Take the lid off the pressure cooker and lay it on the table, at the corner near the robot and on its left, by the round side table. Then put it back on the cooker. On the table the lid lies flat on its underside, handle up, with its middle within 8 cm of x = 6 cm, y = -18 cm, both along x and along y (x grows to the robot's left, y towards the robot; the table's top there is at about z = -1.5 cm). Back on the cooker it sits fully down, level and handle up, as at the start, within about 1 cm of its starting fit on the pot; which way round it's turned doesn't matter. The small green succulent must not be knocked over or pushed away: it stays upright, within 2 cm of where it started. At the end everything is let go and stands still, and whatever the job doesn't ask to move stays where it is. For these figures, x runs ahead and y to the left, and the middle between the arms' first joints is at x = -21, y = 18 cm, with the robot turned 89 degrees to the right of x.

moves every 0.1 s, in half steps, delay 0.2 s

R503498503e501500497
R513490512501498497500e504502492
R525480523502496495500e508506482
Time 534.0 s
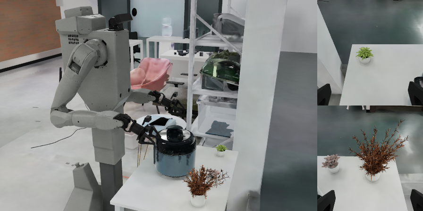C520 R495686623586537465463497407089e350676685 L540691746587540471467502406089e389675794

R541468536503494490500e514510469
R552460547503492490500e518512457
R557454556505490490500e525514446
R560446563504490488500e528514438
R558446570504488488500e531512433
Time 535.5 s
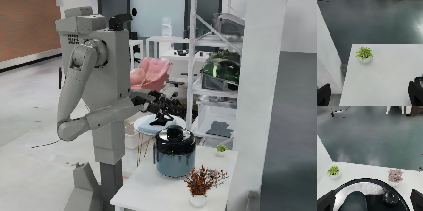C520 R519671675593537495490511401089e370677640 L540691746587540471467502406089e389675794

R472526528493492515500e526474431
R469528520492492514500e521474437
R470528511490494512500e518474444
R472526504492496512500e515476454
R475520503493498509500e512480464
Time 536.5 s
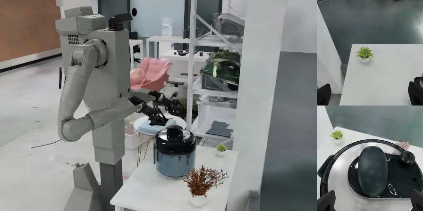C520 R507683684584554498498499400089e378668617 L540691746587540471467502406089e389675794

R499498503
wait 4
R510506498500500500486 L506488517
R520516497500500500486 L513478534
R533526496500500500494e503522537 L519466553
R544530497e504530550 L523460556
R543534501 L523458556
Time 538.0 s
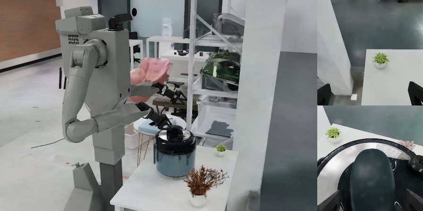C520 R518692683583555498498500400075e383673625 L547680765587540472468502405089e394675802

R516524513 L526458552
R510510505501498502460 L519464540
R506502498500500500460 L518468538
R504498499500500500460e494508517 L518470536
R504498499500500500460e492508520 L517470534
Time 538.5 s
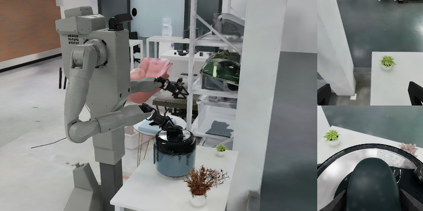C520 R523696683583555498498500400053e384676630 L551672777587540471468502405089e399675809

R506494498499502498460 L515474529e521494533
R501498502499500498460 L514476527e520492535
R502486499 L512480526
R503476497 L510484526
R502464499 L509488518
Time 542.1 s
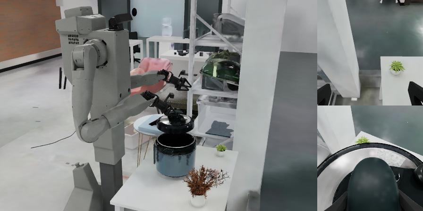C520 R525680708582556513515500401053e397680640 L556662789587540471468502405089e406671823

R506496557503492501490
R506494556502494499490
R507496559500494500490e535502521
R509500576500490500490e544502526
R506496557504492500490
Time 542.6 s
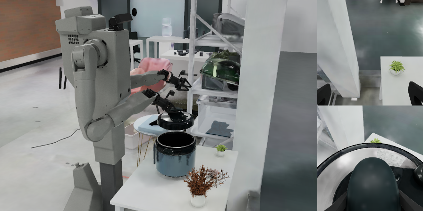C520 R527681722581556517521499402053e403682647 L556662789587540471468502405089e406671823

R507492555502494499490
R508496561500494500490
R508500578500490500490
R502496563503492501490
R503496561502492499490
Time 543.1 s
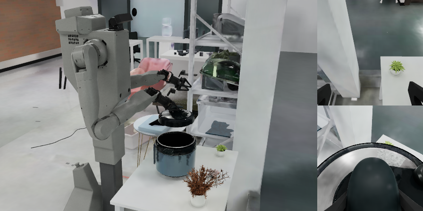C520 R529681738579556523528498404053e411682653 L556662789587540471468502405089e406671823

R507504564500492500490e536496523
R509510576500490500490e542494527
R506500556504492500490
R505516541504494499490
R503544537502494499490
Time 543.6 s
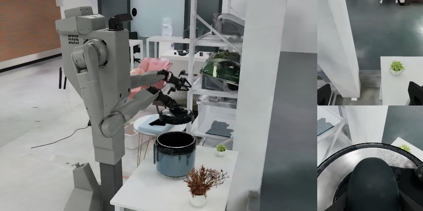C520 R529683752577557529536499407053e417682658 L556662789587540471468502405089e406671823

R504570539499490503490
R500546528499494503490
R500538517500494500490
R504544511503494497490e519490476
R503568509502490499490e521490471
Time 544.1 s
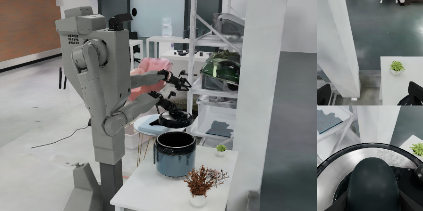C520 R529694759575557534541499409053e420681658 L556662789587540471468502405089e406671823

R500556500499494503490
R502554493498496501490
R503556501502494499490
R500570506503490501490
R498552501
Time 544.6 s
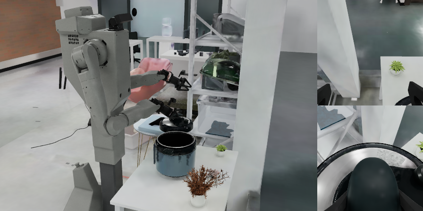C520 R530707760573556539547499412053e423680654 L556662789587540471468502405089e406671823

R500552496498496501490
R504554500501494497490
R503568503502490499490
R498550501
R499550503501494502490
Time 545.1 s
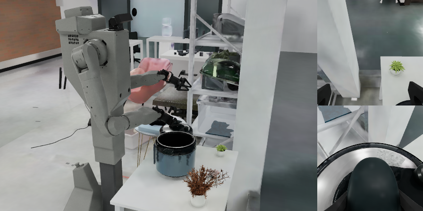C520 R530722760570556544553500415053e424679652 L556662789587540471468502405089e406671823

R502552506504494499490
R505558507502492499490
R500540506
R501528508502494499490
R503520514506494498490
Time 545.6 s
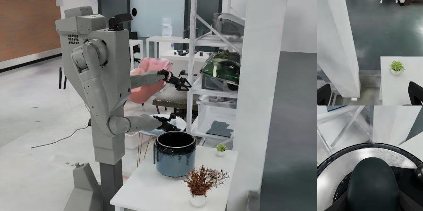C520 R529739758566558547559499419053e426678652 L556662789587540471468502405089e406671823

R503522514504494500490
R502520510503496501490
R502516510502496499490
R502506510
R502502512504496499490
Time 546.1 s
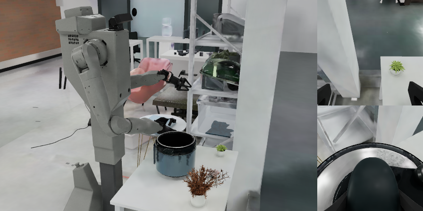C520 R529745758564557551563499422053e427678653 L556662789587540471468502405089e406671823

R502504512504494500490
R502508510503494501490
R503510508502496499490
R502506510
R502502510
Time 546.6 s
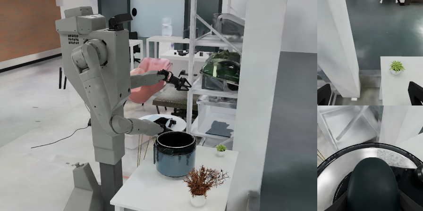C520 R529747759562557554566499425053e429677653 L556662789587540471468502405089e406671823

R498502507
R498502507
R498502507
R498502505
R497502503
R497502503
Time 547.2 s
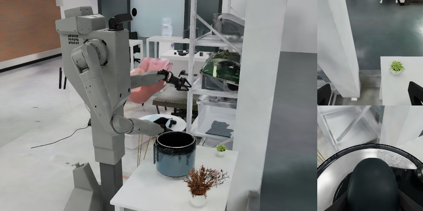C520 R530747760562556555567499426053e430677653 L556662789587540471468502405089e406671823

R497502503
R497502503503498501524
R498502501501498502524
R497502499500498500520
R493520488495500504500
R489528483494500507500
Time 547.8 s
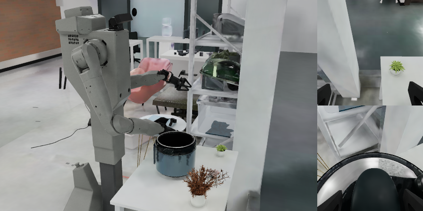C520 R532742763563552558567500426075e430677654 L556662789587540471468502405089e406671823

R492524484495500504500
R496512489
R489494487
R481478484
R473464474
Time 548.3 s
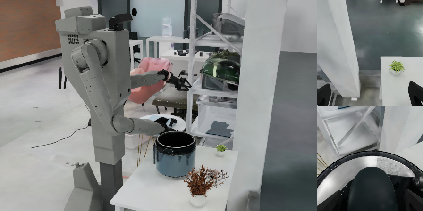C520 R531744761562554556567500426075e430677653 L556662789587540471468502405089e406671823

R467458468
R463458465
R466460466
R482478479
R493494492
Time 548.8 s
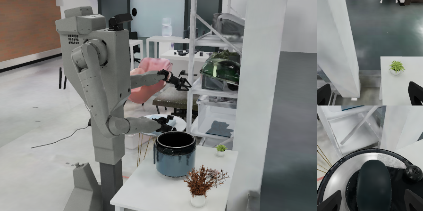C520 R524735755562554557568499427075e425676643 L556662789587540471468502405089e406671823

hold
hold
R497500503
hold
R502516506500500500511
R507530508500500500511
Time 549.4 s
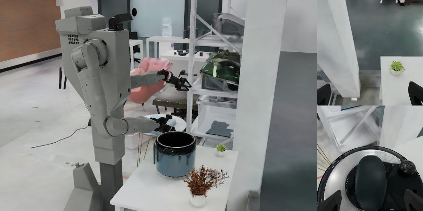C520 R522733753562555557568499426075e424676641 L556662789587540471468502405089e406671823

R517542517500500500506
R522548526
R527542537
R530530540
R529516532
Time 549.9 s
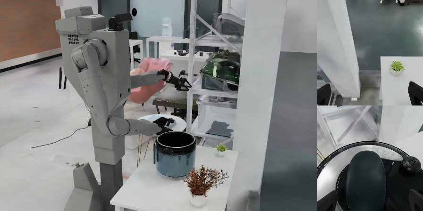C520 R526743754562555555566500425085e426677646 L556662789587540471468502405089e406671823

R522510526
R514504514499498498460
R508500504499500498460
R504496500499500498460
R502496499500498500460
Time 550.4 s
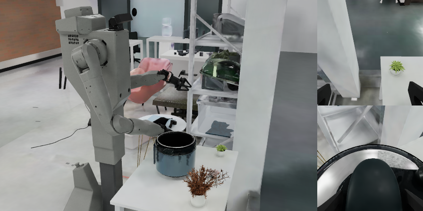C520 R530748761562555556567501425061e430677654 L556662789587540471468502405089e406671823

R502498499500498500460
R502498499499500498460
R503480501
R502464499
R502432506
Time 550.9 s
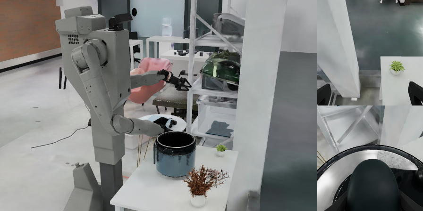C520 R530747761562556556567501425053e429677654 L556662789587540471468502405089e406671823

R508408505
R520388508508500493490
R530372517511500490490
R530402519509502490490
R525438516507502491490
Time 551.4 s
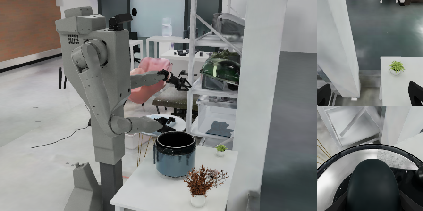C520 R526739758558561554568501427053e428677648 L556662789587540471468502405089e406671823

R516466513506500493490
R511470513506500493490
R516464513506500493490
R518460515508500493490
R516464513506500493490
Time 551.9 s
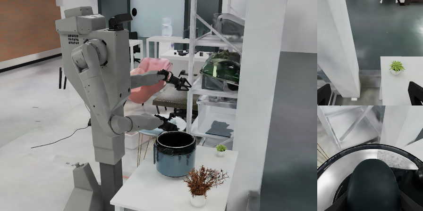C520 R527733759559560554567500426053e429676647 L556662789587540471468502405089e406671823

R512476510505500496490
R505488509
R501496504
hold
hold
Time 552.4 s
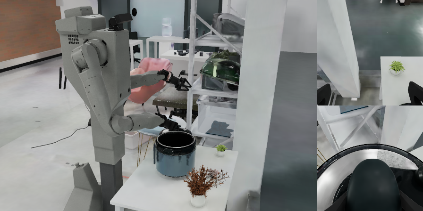C520 R530729760561556556567500426053e430676647 L556662789587540471468502405089e406671823

hold
R500480500500508500490
R500460500500514500490
R499434503502516499490
R495420504502514499490
R495402504500516500490
R495392504500516500490
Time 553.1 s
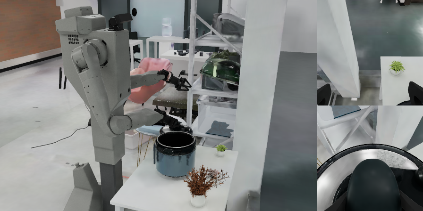C520 R530720760566556550560500420053e428677648 L556662789587540471468502405089e406671823

R495386504502514499490
R493382505502514499490
R490390485502514499490
R489398466502514499490
R489440442500512500490e488498473
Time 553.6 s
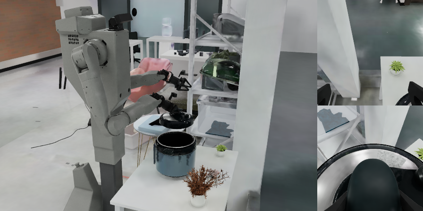C520 R531689758573556539546500411053e425678651 L556662789587540471468502405089e406671823

R490480427496512500490e485494452
R490502421494510500490
R496510442494508500490
R496508442496508500490
R490500444500506500490
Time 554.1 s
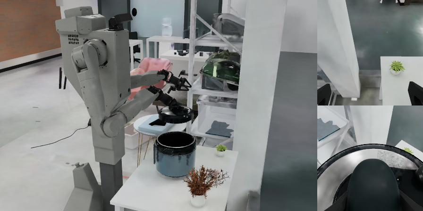C520 R530681742577556530536500407053e420678646 L556662789587540471468502405089e406671823

R488502428498510501490
R494510443496508501490
R495512440496508500490e481490460
R491506435498508501490e477488455
R490502421496510501490
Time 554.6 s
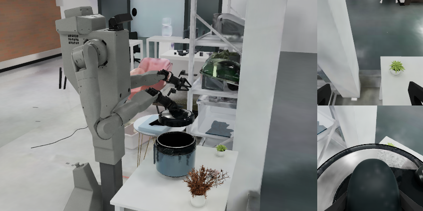C520 R529680730579555526531501405053e414677639 L556662789587540471468502405089e406671823

R499504439494508500490
R497506439493510498490
R490506438497508499490
R487506424498508501490
R493510441496508501490
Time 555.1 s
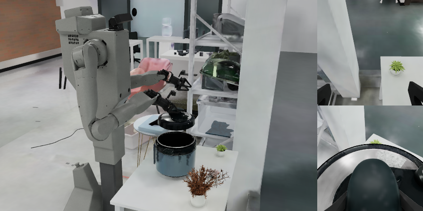C520 R528679717581555521524501403053e410675631 L556662789587540471468502405089e406671823

R495510436494510500490
R492504437498508501490
R487504424498508501490
R493508441494508500490
R493516436494510500490
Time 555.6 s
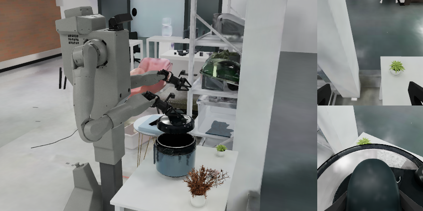C520 R526679703582556516518503402053e403673624 L556662789587540471468502405089e406671823

R492516437498508501490
R490520427496510501490e455488476
R492538437494512500490e457498494
R493550453494514500490
R491554482497508503490
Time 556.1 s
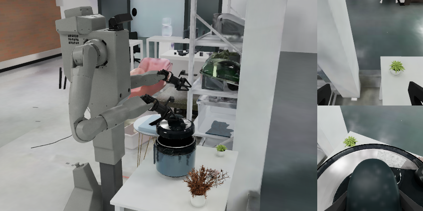C520 R526682686584555506507501400053e395670619 L556662789587540471468502405089e406671823

R492536495
R497524492496506501490e481516530
R502518489495510498490e479522542
R498524494496512500490
R493528505499506503490
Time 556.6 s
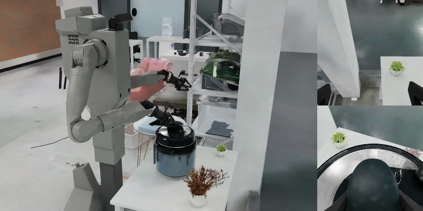C520 R525689683583556502502501400053e390672621 L556662789587540471468502405089e406671823

R492522501
R492514496e480508520
R495514491e477510524
R493520494
R492520501
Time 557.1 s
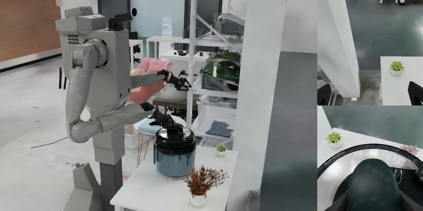C520 R524693684583555498497501400053e387675628 L556662789587540471468502405089e406671823

R494510500
R498502494e494502507
R498500494e494502507
R498502494
R497504497
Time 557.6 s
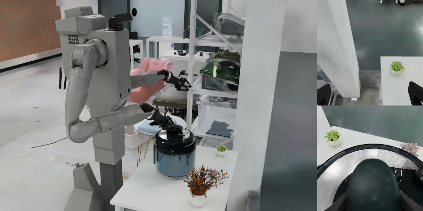C520 R524695684583556498497501400053e385676630 L556662789587540471468502405089e406671823

R497502497
R498502494
R499500496
hold
R501504497
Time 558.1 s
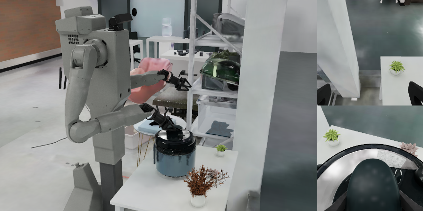C520 R523696684583556498497500400053e385676631 L556662789587540471468502405089e406671823

R501510497
R499508498
R499506498e495504508
R499508498
R498508501
R498506501
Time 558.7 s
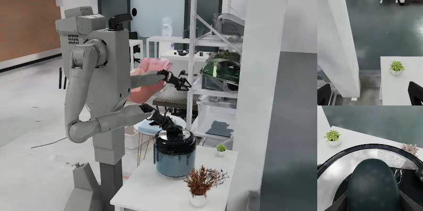C520 R523696684583555498498500400053e384676631 L556662789587540471468502405089e406671823

R498506501
R498506501
R498506501
R498506501
R498506501
R497506499499500503524
R497506499499500503524
R498504501501500502520
R496512506
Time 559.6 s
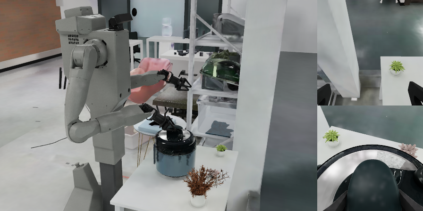C520 R524695683584554496497499400072e384677632 L556662789587540471468502405089e406671823

R495512504
R494510502
R496506501
R487492500
R479480501
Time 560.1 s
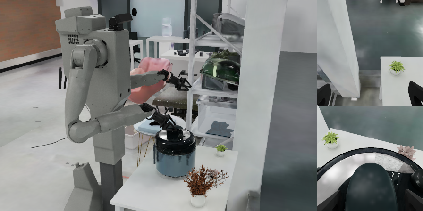C520 R524694683584554497497499400074e384677632 L556662789587540471468502405089e406671823

R465464502
R453458500
R446450499e451496505
R442446500e447496511
R444454504
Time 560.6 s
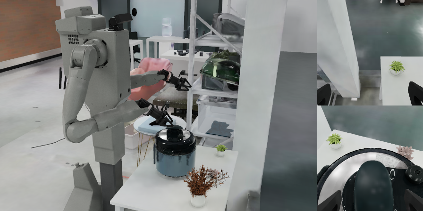C520 R516685684584554498497500400074e379676631 L556662789587540471468502405089e406671823

R451458505
R472478500
R489496498
R499504496
R499504496
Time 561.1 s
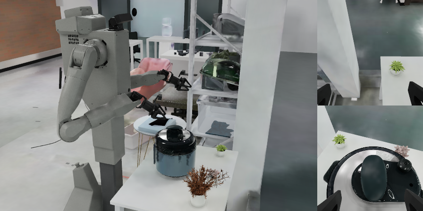C520 R507676685584554498497501400074e372675633 L556662789587540471468502405089e406671823

R499504498
hold
hold
hold
hold
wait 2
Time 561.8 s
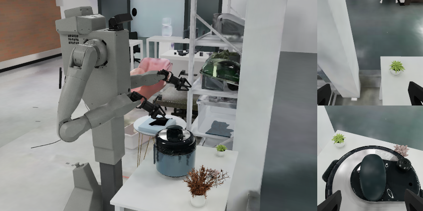C520 R507676685584554498497500400074e372675632 L556662789587540471468502405089e406671823

hold
hold
hold
hold
hold
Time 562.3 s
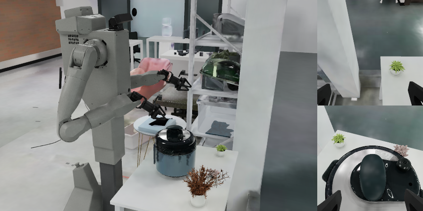C520 R507676684584554498497500400074e372675632 L556662789587540471468502405089e406671823

hold
hold
hold
hold
hold
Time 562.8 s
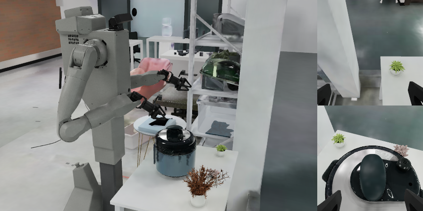C520 R507676684584554498497500400075e372675632 L556662789587540471468502405089e406671823

done
